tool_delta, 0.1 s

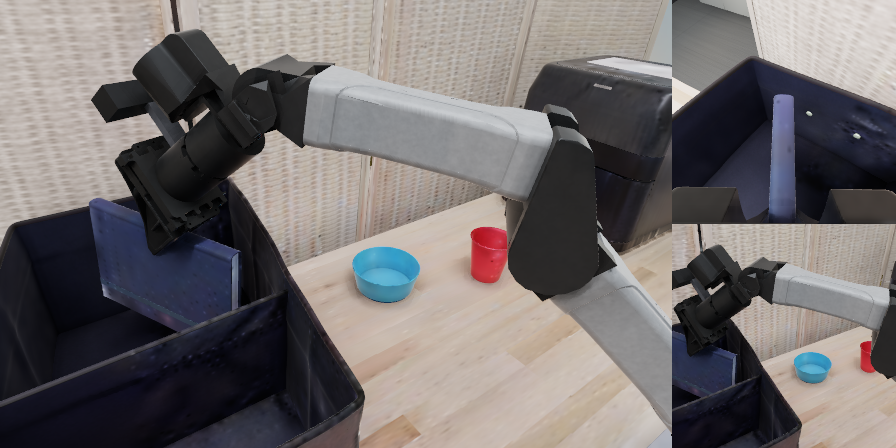R -198 287 443, -71 63 30, 44 7 89, 17. Camera 491, 1 50 87, 100 -2 0

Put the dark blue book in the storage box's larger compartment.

R476488523502495489483
